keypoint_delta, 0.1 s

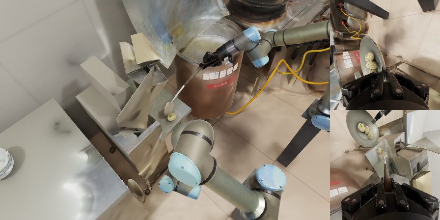R 104 928 924, -77 63 5, -63 -75 -19, 24. L -32 1286 536, 29 64 71, -40 76 -52, 6. Camera 1899, -10 82 56, 99 12 0

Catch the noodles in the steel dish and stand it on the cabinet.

R512499489484482496515519505 L500500500503495503498505497
